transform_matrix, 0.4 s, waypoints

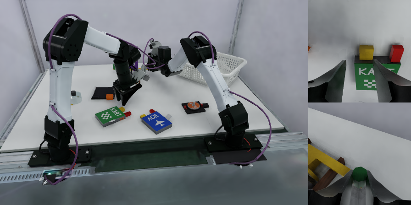R 624 -54 54, 91 38 -14, 38 -92 0, 22. L 280 97 45, 11 -13 -99, -86 -52 -3, 45. Camera -575 52 607, 82 -9 -56, -11 -99 0
right matrix: 0.127 0.384 0.914 0.624 0.052 -0.923 0.381 -0.054 0.991 -0.001 -0.137 0.054; gripper: 0.022
left matrix: 0.504 -0.857 0.112 0.280 -0.847 -0.515 -0.129 0.097 0.168 -0.030 -0.985 0.045; gripper: 0.045

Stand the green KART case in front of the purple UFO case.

right matrix: 0.127 0.386 0.914 0.624 0.051 -0.922 0.383 -0.054 0.991 -0.002 -0.137 0.054; gripper: 0.000
left matrix: 0.480 -0.876 0.050 0.267 -0.871 -0.482 -0.092 0.097 0.105 0.000 -0.994 0.038; gripper: 0.046
